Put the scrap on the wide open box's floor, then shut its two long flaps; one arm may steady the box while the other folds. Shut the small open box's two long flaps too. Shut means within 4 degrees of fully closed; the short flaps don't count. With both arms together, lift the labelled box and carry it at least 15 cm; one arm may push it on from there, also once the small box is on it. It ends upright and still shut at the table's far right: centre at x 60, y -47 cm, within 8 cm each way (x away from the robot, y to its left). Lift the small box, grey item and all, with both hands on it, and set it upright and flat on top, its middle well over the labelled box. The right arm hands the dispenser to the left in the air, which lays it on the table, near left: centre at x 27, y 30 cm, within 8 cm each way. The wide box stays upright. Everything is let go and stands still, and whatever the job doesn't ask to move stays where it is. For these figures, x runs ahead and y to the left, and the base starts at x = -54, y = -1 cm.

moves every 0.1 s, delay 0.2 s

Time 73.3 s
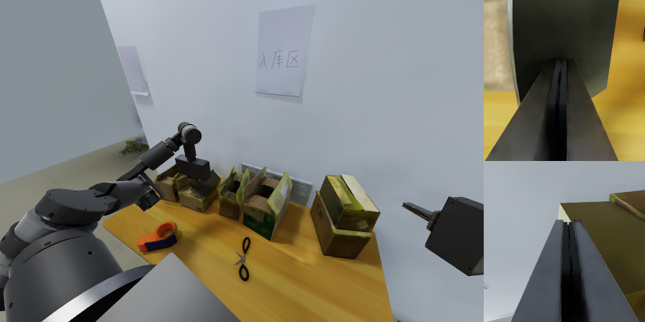C532 R634595337488525596496597475000e631609205 L447636398500600500592500460000e407588355 E536532

L497468502
L493456507500500500514
L488454511500500500509
L476463520501500500520
L467471529501500500519
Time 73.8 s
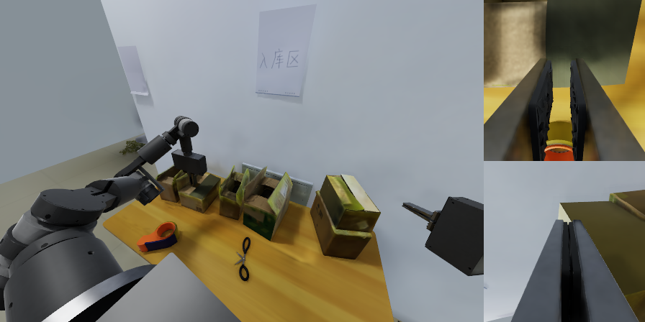C532 R634595337488525596496597475000e631609205 L442627402499600499592500460010e406583356 E536532

L474482522500499500512
L484488514500499499507
L493494507
L498499501
hold
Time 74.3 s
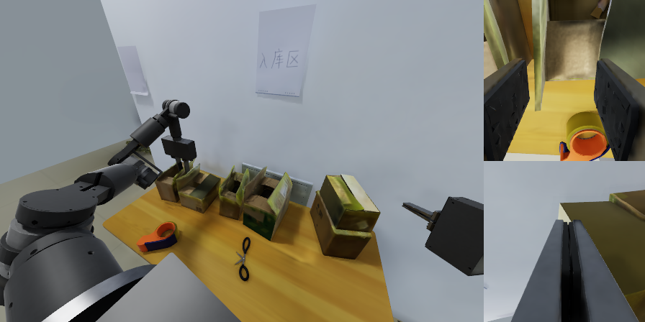C532 R634595337488525596496597475000e631609205 L430616411500600498591500460036e405571359 E536532

hold
L500505501
L499510501
L499520501500501500500
L498528501
L498527500
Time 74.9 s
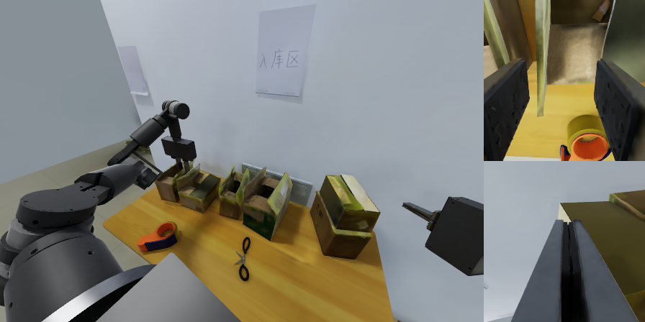C532 R634595337488525596496597475000e631609205 L430619412500600499591499460036e404572359 E536532

L500524499
L506514497
L511505495
L514503495
L515504496
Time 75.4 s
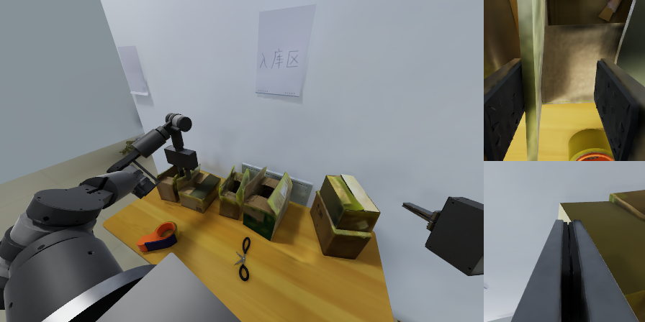C532 R634595337488525596496597475000e631609205 L431630411500600499591500459036e403579357 E536532

L519508502
L523512507
L522517509
L521519511
L515518507
